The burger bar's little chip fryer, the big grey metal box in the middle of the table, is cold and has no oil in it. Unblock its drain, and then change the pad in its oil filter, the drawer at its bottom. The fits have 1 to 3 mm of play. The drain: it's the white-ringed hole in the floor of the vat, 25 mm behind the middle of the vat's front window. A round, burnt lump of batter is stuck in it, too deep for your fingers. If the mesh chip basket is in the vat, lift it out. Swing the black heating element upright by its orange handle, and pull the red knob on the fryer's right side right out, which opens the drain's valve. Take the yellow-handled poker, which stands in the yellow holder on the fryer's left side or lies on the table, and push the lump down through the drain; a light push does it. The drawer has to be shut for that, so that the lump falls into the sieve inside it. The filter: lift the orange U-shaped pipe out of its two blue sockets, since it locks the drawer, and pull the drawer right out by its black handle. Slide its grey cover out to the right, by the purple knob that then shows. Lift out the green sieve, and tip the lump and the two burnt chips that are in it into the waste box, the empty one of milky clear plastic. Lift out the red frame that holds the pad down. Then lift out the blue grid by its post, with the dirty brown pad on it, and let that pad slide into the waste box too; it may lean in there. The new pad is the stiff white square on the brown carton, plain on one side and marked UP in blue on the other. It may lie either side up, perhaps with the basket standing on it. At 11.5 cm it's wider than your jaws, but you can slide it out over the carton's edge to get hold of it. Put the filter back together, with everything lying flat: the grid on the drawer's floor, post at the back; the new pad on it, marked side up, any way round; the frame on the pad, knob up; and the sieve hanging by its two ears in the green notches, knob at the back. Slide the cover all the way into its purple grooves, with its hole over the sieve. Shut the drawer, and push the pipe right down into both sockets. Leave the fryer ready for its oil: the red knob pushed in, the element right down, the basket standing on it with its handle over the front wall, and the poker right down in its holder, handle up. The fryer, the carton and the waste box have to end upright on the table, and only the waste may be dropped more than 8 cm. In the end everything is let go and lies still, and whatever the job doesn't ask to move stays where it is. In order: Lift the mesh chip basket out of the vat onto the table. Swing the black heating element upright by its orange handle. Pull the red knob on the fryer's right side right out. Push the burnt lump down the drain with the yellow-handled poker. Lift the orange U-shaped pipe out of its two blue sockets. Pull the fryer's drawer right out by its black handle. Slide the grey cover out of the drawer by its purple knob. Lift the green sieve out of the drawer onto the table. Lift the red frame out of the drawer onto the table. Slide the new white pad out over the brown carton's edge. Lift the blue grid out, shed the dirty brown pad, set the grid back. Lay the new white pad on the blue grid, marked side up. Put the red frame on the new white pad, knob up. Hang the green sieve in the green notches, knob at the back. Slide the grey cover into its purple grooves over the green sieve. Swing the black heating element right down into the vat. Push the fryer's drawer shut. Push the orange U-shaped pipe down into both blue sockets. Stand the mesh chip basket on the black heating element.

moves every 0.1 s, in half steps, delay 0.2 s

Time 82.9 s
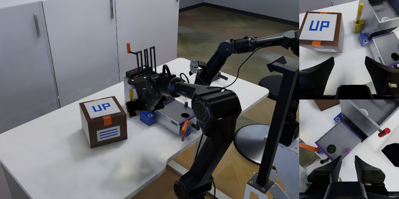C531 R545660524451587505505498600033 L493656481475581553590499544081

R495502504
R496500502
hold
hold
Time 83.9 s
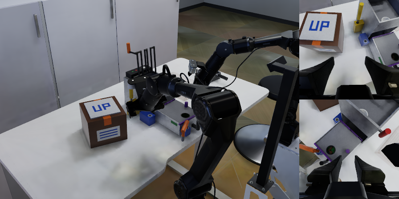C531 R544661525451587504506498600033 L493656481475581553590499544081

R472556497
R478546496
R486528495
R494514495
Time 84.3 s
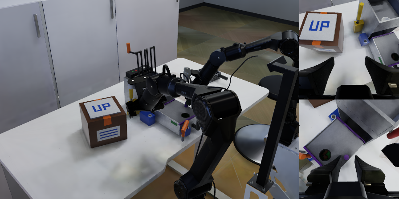C531 R539671525452587504507499600033 L493656481475581553590499544081

R498506496
R499504494
R499504494
R501504496
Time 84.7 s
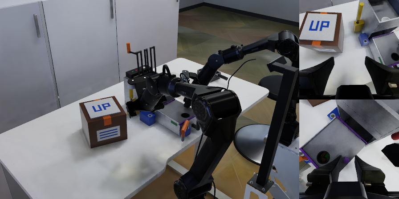C531 R538673525451587505507499600033 L493656481475581553590499544081

R500504497
hold
R501500498498500499473
R500500500498500499473
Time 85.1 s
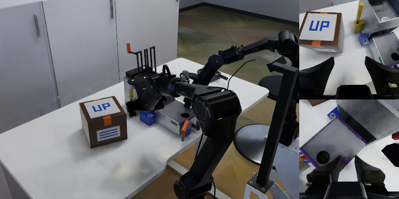C531 R538673525451587505506498600033 L493656481475581553590499544081

R500500500498500499486
R501500498498500499494
R501500498498500499494
R500500500498500499494
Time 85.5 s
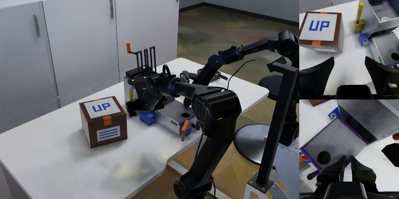C531 R538673525451587504506498600013 L493656481475581553590499544081

hold
hold
R514500511
R528502523
R546502539
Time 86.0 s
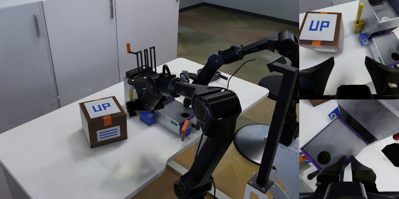C531 R538673525451587504506499600013 L493656481475581553590499544081

R561502553
R572502561
R575502563
R561502548
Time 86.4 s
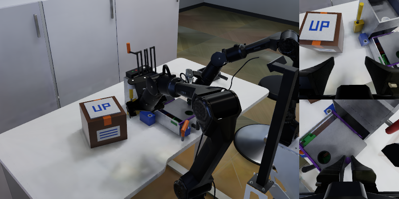C531 R543673530451587503505500600014 L493656481475581553590499544081

R555500543
R556500545
R552500541
R545498536
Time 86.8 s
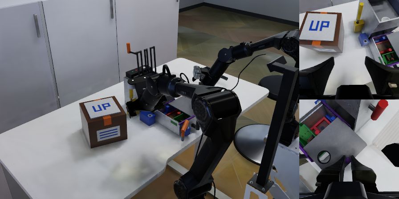C531 R552674538451587502506500600014 L493656481475581553590499544081

R527496520
R516496512
R508480503
R506466502
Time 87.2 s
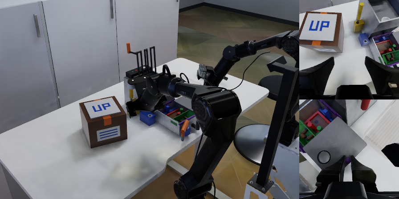C531 R558674543452587502506501600014 L493656481475581553590499544081

R506460502
R505458504
R504470505
R504478508506502502490
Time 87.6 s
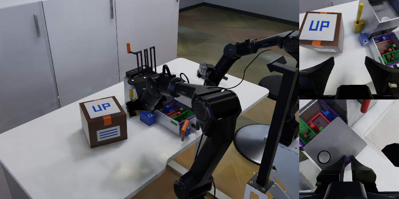C531 R559671543452588501505501600014 L493656481475581553590499544081

R524498521506496502490
R547514530506490502490
R558532533504488501490
R556542525503486502490
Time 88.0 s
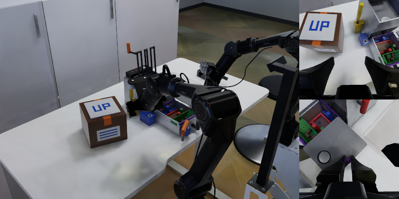C531 R561671544452588501504501600014 L493656481475581553590499544081

R536530515502492501490
R523536510502494501490
R515538506
R512536507
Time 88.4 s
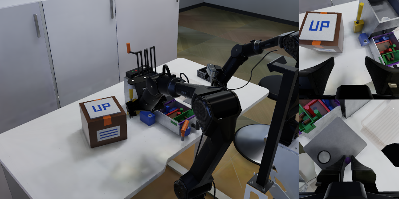C531 R568676548452587499497500600014 L493656481475581553590499544081

R510532507
R507528508
R505526506
R505522506
